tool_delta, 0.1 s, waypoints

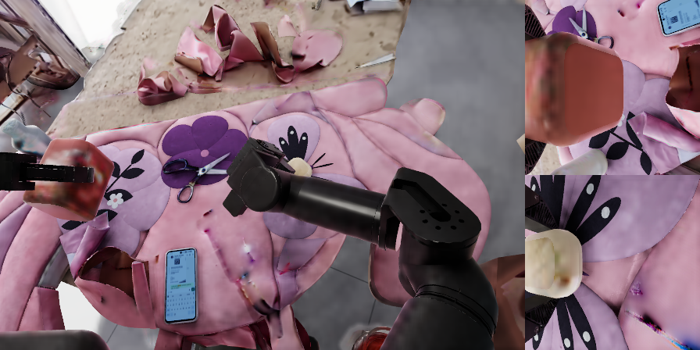R 6 726 374, 37 86 35, -66 -2 75, 70. L -420 475 268, 6 90 43, -99 0 13, 90. Camera 823, -10 88 46, 99 11 0

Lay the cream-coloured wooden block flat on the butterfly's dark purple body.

R502499504501500500459 L500500500498499500459
